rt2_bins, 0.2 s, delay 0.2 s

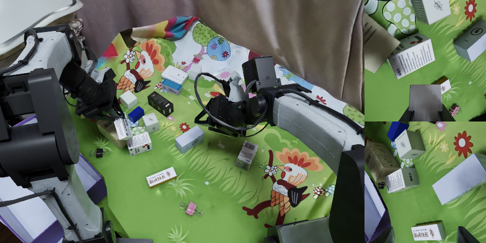R 291 -30 145, 27 65 -71, 6 -74 -67, 47. L 301 195 148, 2 -47 -88, 14 -87 46, 17. Camera -118 17 698, 60 2 -80, 4 -100 0

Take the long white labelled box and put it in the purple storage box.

0 127 138 127 118 127 132 111 121 147 125 138 131 135 219
